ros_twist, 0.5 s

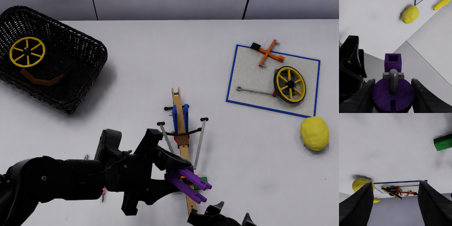R 174 -107 112, 59 -29 -76, 41 91 -3, 46. L 214 3 259, 15 -81 -57, 73 -30 62, 37. Camera 28 14 931, 40 0 -92, 1 -100 0

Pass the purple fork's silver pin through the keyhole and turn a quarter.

right_twist: {linear: {x: -0.029, y: -0.012, z: 0.046}, angular: {x: 0.35, y: 0.52, z: -0.32}}
right_gripper: {position: 0.046}
left_twist: {linear: {x: 0.059, y: 0.039, z: 0.103}, angular: {x: -0.47, y: -0.17, z: 0.38}}
left_gripper: {position: 0.000}
